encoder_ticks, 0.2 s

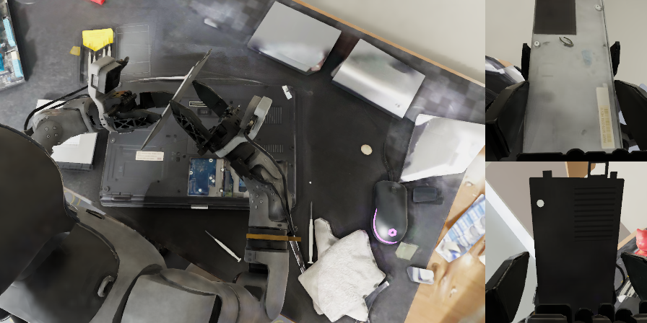R joints -18 -26 14 -4 77 24 47, 276 -8 189, 29 87 39, 77 3 -63, 81. L joints -9 31 -7 -12 -73 31 -47, 255 24 162, 33 -88 35, -78 -4 63, 69. Camera 49 -197 765, 27 12 -95, 40 -92 0
1842,1755,2207,2001,2927,2320,2587,81,1944,2404,1968,1909,1214,2398,1512,69

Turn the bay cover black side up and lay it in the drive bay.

1839,1765,2216,1997,2919,2317,2576,79,1944,2404,1968,1909,1214,2398,1512,58
